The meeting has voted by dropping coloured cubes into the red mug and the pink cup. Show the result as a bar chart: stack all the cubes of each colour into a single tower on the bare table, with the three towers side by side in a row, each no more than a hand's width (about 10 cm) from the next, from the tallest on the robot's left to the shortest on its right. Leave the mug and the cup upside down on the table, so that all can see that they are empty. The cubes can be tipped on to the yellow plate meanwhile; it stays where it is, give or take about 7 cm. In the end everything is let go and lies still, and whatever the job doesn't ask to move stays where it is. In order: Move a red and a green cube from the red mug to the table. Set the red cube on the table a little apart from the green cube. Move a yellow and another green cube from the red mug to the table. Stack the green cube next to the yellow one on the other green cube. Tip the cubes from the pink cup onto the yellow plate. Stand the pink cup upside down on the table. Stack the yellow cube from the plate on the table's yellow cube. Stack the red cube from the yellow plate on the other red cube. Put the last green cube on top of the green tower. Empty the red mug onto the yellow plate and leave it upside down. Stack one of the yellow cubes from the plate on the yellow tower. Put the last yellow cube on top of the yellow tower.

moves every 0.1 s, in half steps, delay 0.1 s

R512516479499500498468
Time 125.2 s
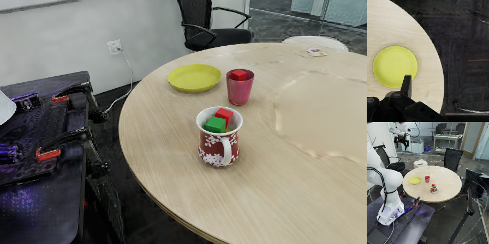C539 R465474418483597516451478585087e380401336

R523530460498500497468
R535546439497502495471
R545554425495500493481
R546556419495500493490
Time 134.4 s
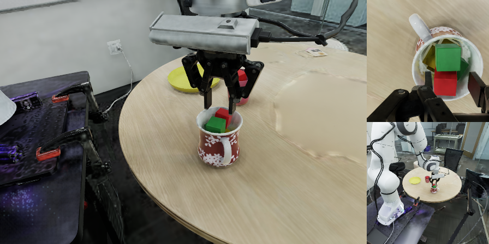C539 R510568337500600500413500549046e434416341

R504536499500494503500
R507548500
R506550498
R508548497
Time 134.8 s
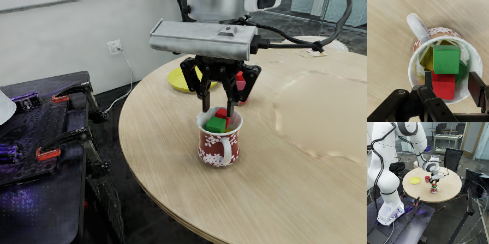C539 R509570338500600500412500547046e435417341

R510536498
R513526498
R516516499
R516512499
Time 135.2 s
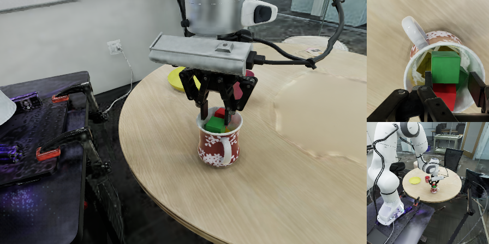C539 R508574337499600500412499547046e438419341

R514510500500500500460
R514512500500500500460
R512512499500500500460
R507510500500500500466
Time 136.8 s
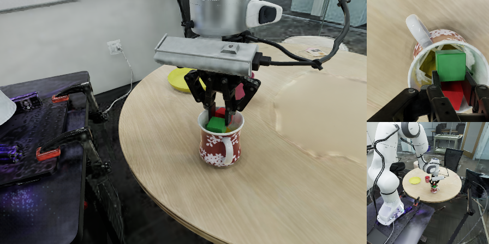C539 R511574337500600500412500547030e438419341

R491408501
R513406501500516503490
R536412502498530504490
R530434501498528504490
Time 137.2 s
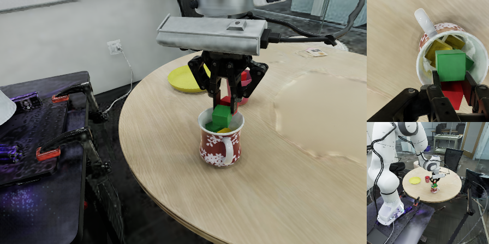C539 R514567338502600501413501549030e435417341

R544464504496530505490
R553488502497534507490
R560502502497534507490
R570520502497536507490
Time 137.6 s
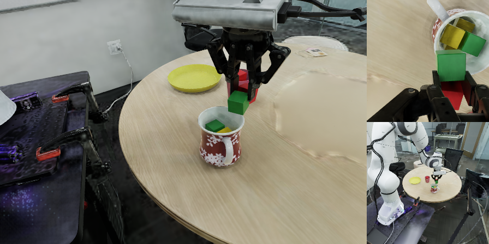C539 R523562339502600501422501562030e436418342

R574534502497536507490
R576540503497538507490
R576550503496538505490
R574554502496538505490
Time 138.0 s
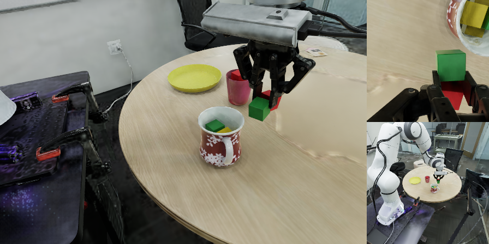C539 R533567339502600502432500573030e444425343

R567552502496536505490
R560552502496536505490
R552546501496534505490
R543538502496530505490
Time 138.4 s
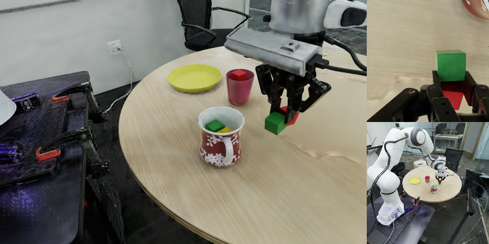C539 R543579340502600502446500584030e453436345

R534526500496526505490
R526512499496522505490
R518506497496522505490
R510502498496520505490
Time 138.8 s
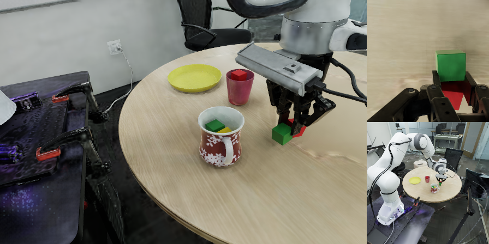C539 R548586340502600502454499589030e458444346

R504500499496520505490
R502498499496518505490
R499498498496518505490
R500496497495518503490
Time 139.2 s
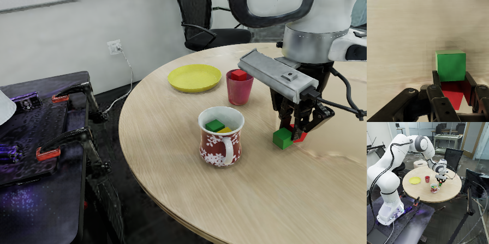C539 R548589340501600502460499592030e459447347

R500494497495516503490
R502488499497512502490
R503484498497510502490
R503480498497508502490
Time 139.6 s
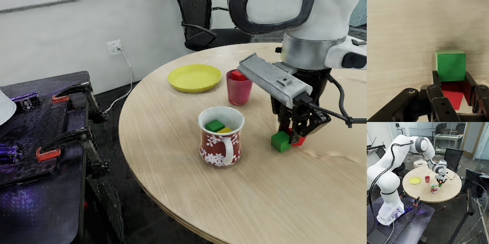C539 R548591341501600502465498593030e460448347

R502478496496506501490
R502478496497506502490
R500478497495506503490
R499478498497504502490
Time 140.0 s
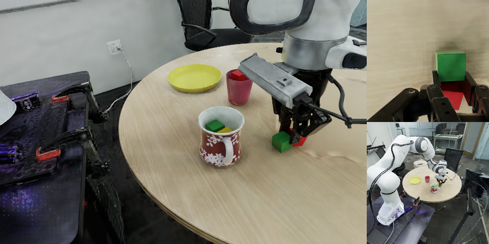C539 R549591340501600502466499594030e460448348

R496482501
R493486500
R492490499
R492492496
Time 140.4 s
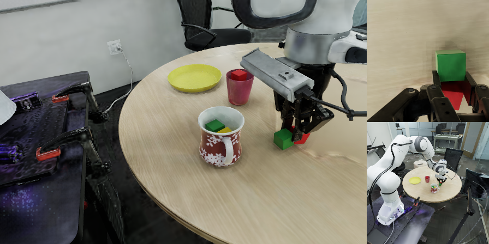C539 R549589341500600500467500595030e460448349

R493496497
R493498497
R494500499
R494500499
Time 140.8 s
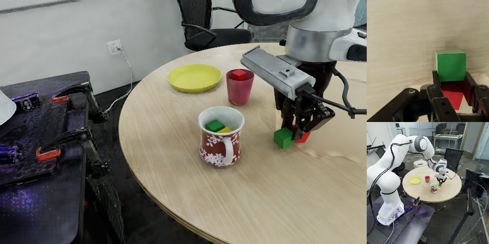C539 R549589340500600500468499595030e459447349

hold
hold
hold
hold
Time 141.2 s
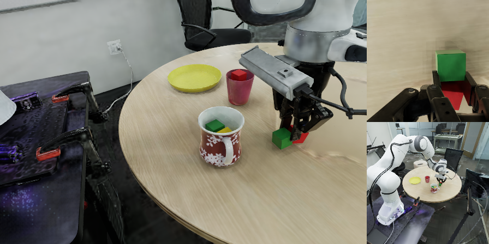C539 R548588340499600500468499595030e459447349

hold
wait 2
R506514501
R509528503
R509528503
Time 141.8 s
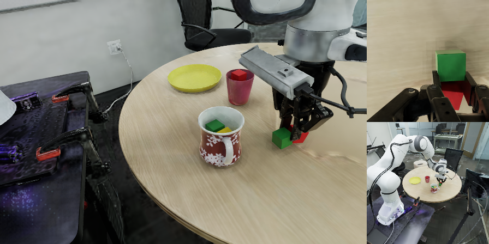C539 R548589340499600500467499594030e459447349

R510526500
R513522498
R516516499
R518514497498500497520
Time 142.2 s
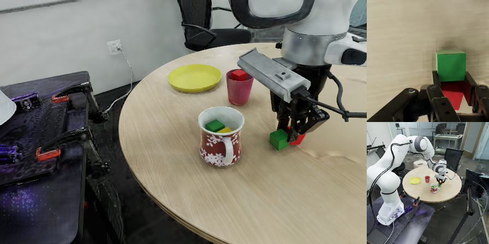C539 R547590341498600501467499594030e460448349

R518514497498500497520
R518514497498502497520
R513512498499502498514
R509510499499502498505
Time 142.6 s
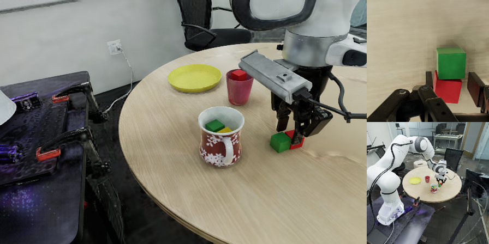C539 R548591341499600500467500594047e460449349

R506504498
hold
hold
R499496498
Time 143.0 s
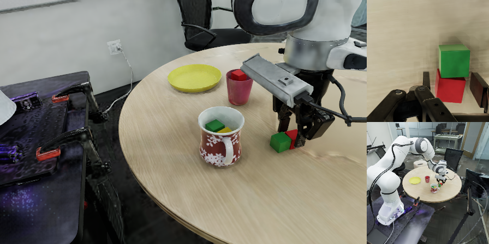C539 R549592340500600500468500595050e461450349

R497498500
R496498498
R497498500
R509506506
R522514514
R522514514
R514514512
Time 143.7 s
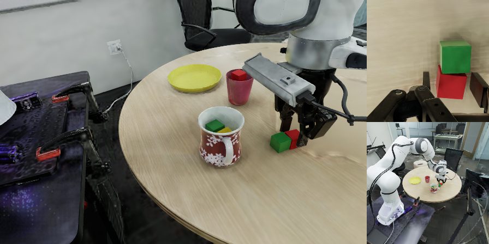C539 R552592341501600500468501595050e461451349

R505510511
R501506509
R499504508501498504460
R499502508501498504460
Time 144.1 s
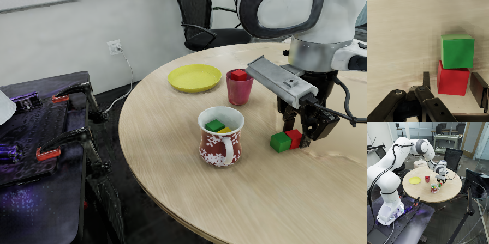C539 R553593341501600499468501595048e462453349

R497502507501498504460
R497502507501500502462
R498502504501500502470
R498502501501500502470
